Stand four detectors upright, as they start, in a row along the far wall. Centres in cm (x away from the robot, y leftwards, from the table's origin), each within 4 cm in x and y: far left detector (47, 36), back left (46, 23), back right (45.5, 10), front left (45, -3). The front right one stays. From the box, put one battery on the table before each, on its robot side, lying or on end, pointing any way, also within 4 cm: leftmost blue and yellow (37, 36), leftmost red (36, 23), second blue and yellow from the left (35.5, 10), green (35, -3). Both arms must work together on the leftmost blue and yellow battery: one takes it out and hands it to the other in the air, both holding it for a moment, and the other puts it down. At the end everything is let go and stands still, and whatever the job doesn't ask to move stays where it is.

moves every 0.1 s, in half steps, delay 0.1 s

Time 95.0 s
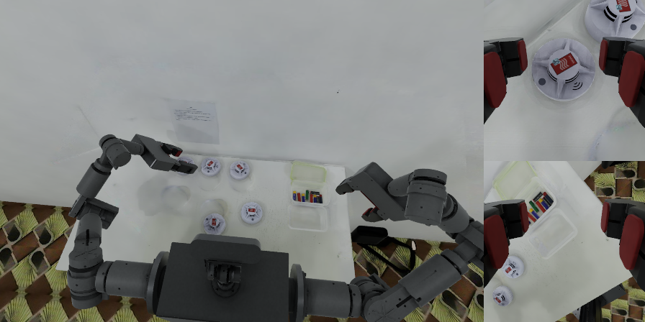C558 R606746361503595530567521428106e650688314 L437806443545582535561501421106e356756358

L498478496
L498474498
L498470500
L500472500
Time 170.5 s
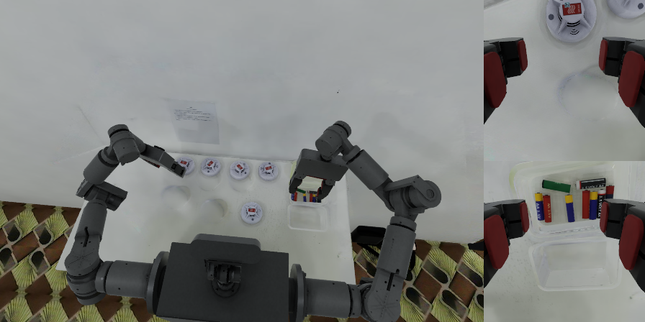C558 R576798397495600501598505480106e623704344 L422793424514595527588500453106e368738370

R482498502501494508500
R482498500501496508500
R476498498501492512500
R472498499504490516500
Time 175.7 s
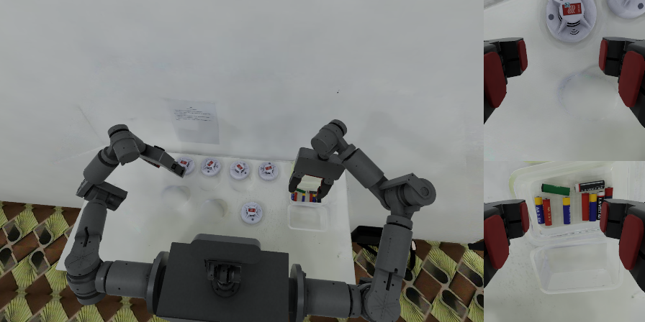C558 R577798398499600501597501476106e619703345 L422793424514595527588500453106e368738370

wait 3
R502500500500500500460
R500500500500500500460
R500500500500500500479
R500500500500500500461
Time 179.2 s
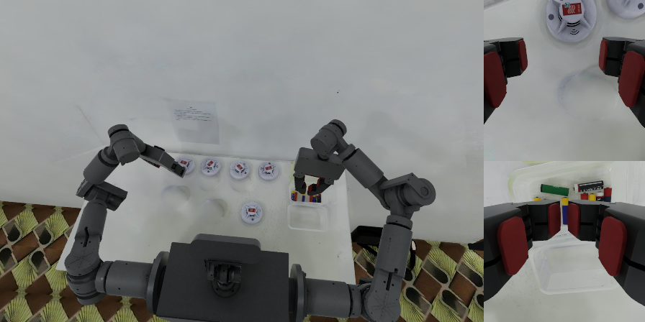C558 R577798398499600501597501476026e619703345 L422793424514595527588500453106e368738370

hold
R500500500500500500511
hold
hold
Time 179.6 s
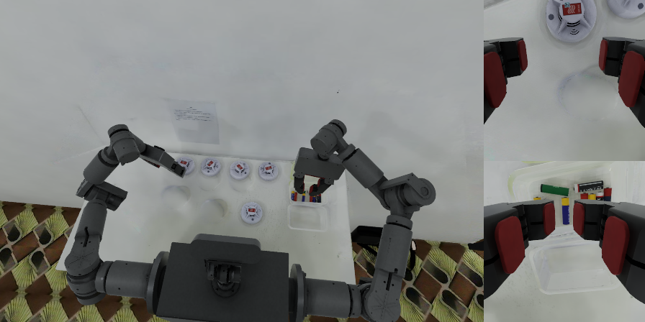C558 R577798398499600501597501476021e619703345 L422793424514595527588500453106e368738370

R500500500500500500516
hold
hold
R500500500500500500514
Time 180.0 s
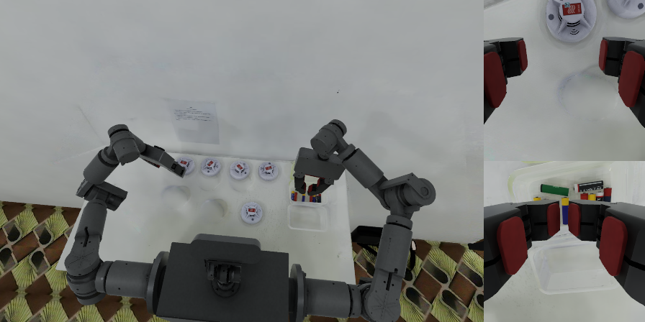C558 R577798398499600501597501476026e619703345 L422793424514595527588500453106e368738370

hold
R500500500500500500512
hold
hold
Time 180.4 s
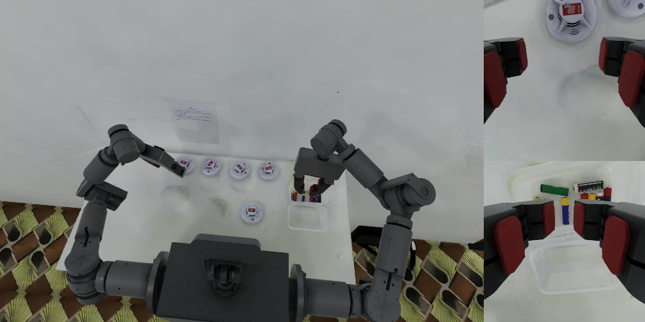C558 R577798398499600501597501476022e619703345 L422793424514595527588500453106e368738370

R500512498500498500516
R500524496500496500500
R500526496498494500500
R500524498500496500512
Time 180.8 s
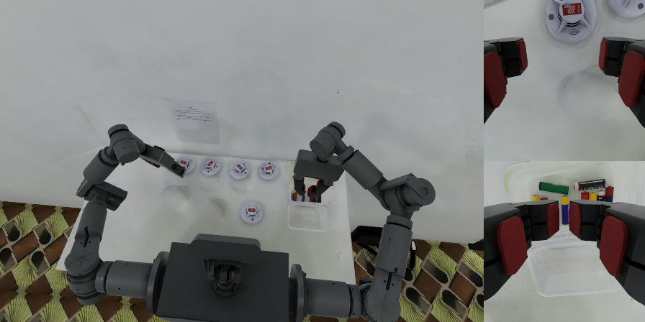C558 R577801398499600500598501478028e620705345 L422793424514595527588500453106e368738370

R500524498500496500500
R500522496500496500508
R500520496500496500511
R500518500
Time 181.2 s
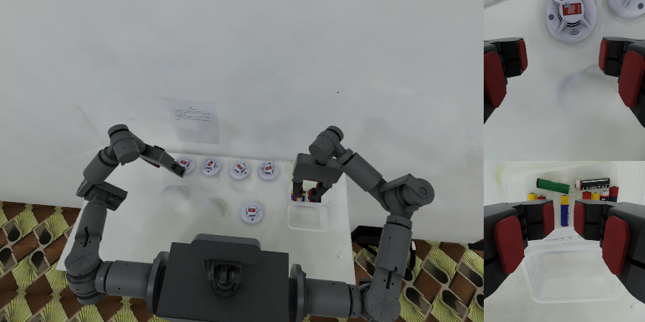C558 R577806397500600500598501481024e621707345 L422793424514595527588500453106e368738370

R500516500500500500514
R500512500
R500512500
R500512500500500500523
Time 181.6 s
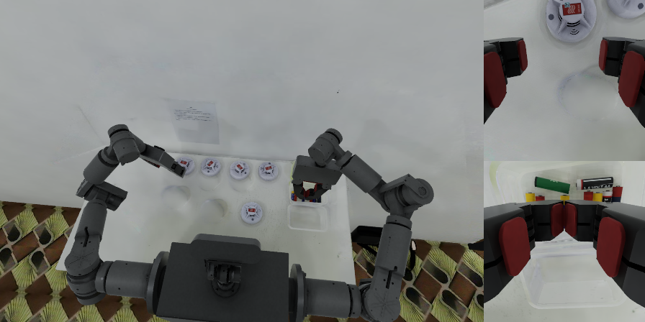C558 R577809397499600500598501482022e621708346 L422793424514595527588500453106e368738370

R500512500
R500508500500500500508
R500508500500500500512
R500508500
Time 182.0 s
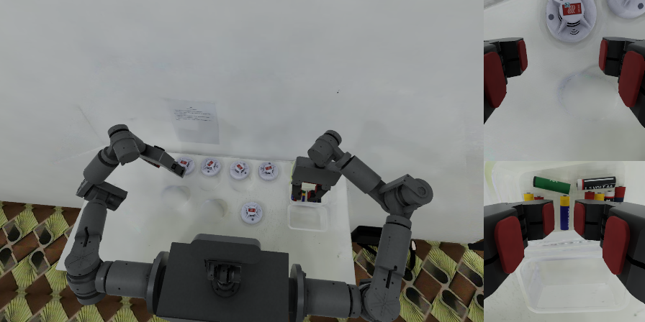C558 R577811397499600500598501482023e622710346 L422793424514595527588500453106e368738370

R500508500500500500515
R500508500
R500506500
R500506500500500500507
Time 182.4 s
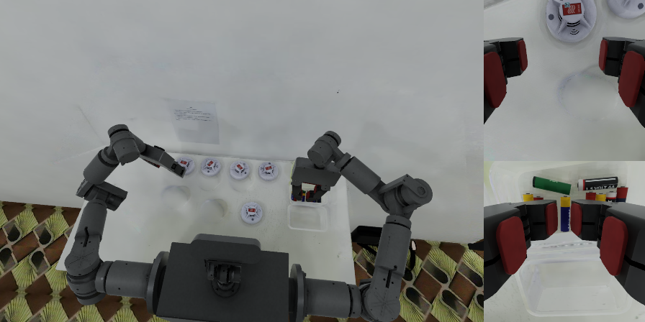C558 R577812397499600500598501482029e622710346 L422793424514595527588500453106e368738370

R500506500
R500506500500500500509
R500506500
R500504500
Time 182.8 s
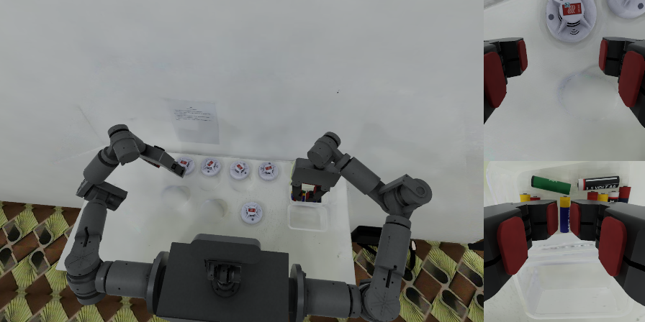C558 R577813397499600500598501482029e622711346 L422793424514595527588500453106e368738370

R500504500
R500506500
R500504500
R500504500
